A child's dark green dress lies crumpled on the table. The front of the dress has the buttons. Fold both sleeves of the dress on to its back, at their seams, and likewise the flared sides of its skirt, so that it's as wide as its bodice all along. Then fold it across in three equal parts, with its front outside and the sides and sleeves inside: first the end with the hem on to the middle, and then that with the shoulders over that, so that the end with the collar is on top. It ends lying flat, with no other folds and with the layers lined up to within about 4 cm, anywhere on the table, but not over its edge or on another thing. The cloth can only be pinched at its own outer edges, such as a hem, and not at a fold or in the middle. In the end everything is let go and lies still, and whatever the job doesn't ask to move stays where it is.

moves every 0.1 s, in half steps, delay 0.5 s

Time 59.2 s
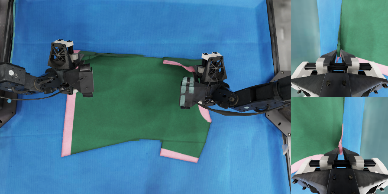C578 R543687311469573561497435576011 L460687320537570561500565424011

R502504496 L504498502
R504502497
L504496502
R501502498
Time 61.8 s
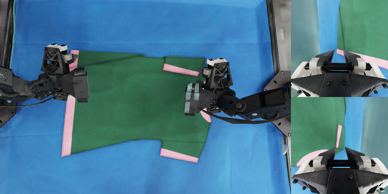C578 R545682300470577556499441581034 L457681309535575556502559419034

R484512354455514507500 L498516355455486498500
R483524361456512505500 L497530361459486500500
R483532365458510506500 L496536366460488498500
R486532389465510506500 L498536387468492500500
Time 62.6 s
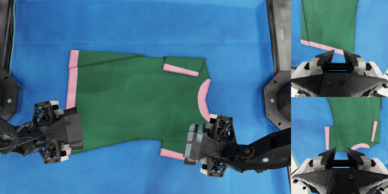C578 R542684250470594514518491598034 L455683258531594514522507403034

R490494492 L499504493
R489494494 L500504496
R490494492 L500504496
R493496496 L500502496
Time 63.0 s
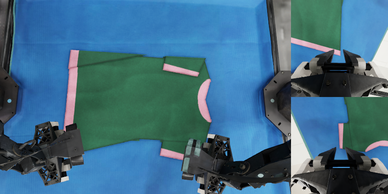C578 R541687242469595507520500598034 L455686250531595506524498403034

R496498498
hold
hold
hold
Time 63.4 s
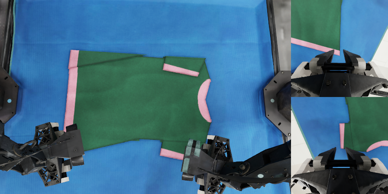C578 R541687241469595505520501598034 L455686249530595506524498403034

hold
R490524506 L512526500
R478548511500498500500 L521550503
R478552511 L520554504
R485546510 L518544510
R496534507 L509534509
R501530503 L502528508
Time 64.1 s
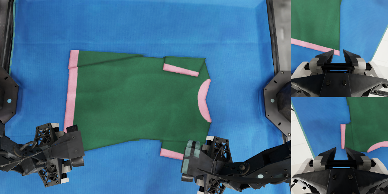C578 R540689241468595504519502598034 L456689249530595505522498402034

R505520503500500500466 L497518510502496501467
R508516507504500497466 L495514509502496501466
R512516507502502496480 L492512507501498503478
R514516508503502495491 L488512505501498503490
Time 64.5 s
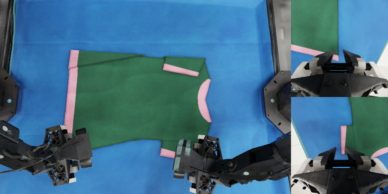C578 R537695242468595504518502598034 L459696248531595505522498402034

R514516508503502495491 L488512505501498503490
R517516507503500495491 L487512507501498503490
R517490511498500492491 L488490514496500511490
R516464516493500487491 L486468522490502518490
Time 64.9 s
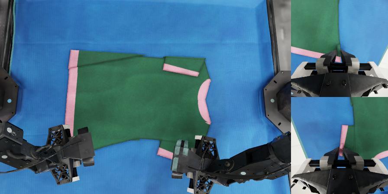C578 R535696241466594503517503598010 L460696249532594506523498403011

R515436527485500485491 L490446531483500523490
R508416532477500487491 L497430535474500522490
R502412542467498489491 L501430539465504522490
R502420549460494489491 L503434545459508521490
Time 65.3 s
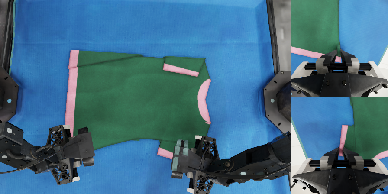C578 R536696241467594503516503599010 L460696249531595504520498402011

R504442564451492494491 L504450555448514515490
R508466573445492497491 L502466563441516511490
R511502575441492499491 L503492561436514504490
R511526568437494502491 L504514555436514499490
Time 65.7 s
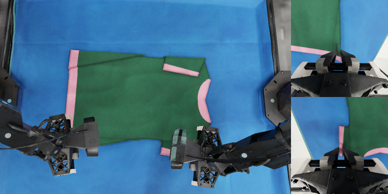C578 R537683249477597489511514598010 L458686256514598489512487402011

R510544549443498503491 L500530541442510498490
R510552535449500502491 L499534531447506496490
R509534512468502500491 L499520513467500498490
R508516498483504498491 L502506505484496500490
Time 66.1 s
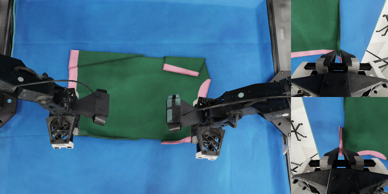C578 R538678261480591462501539592010 L458681266506592460499460408011

R510508490493502496491 L501498498494498499490
R513506489496498495491 L502496496
R512506491 L501496498
R511506492
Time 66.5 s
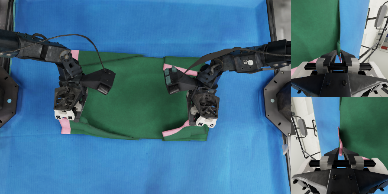C578 R538685270479576438496562578010 L459687273504576435491436424011

R510504494
R507502495
R505502496
R502502496
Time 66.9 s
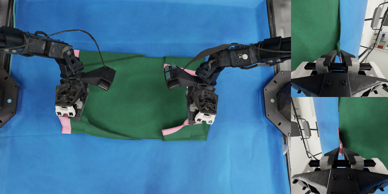C578 R538685270479575437497564577010 L459687273505575434490435425011

hold
hold
R502500501500500500525 L496500498499498502524
R501500498500500500525 L498500499499498502524
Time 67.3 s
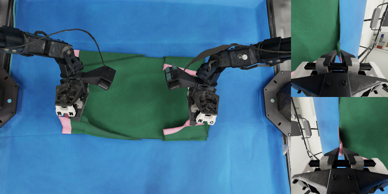C578 R539685269480574436498565576010 L459687273505575434491434425011

R499500502500500500518 L500500500500500500519
R497498501
hold
R497496501
R497498501
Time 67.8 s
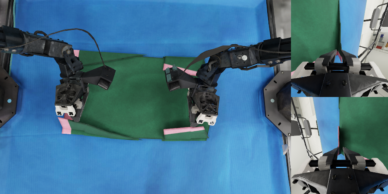C578 R540686269480575436498565576032 L459687273505574433491434426032

R503476515501498503500 L498476515503498504500
R507454529503494504500 L495454529503496506500
R511454534516472513500 L495454545514478517500
R512470536526452523500 L496468553523462529500
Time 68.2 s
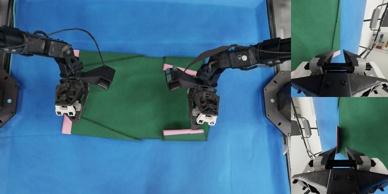C578 R540686269480574436498565576033 L459687273505574433491434426034

R514488528533438527500 L494484549526454535500
R513498521533434527500 L494492545528452536500
R513500514533432527500 L494496545532450534500
R512500511533430527500 L494498545534448530500
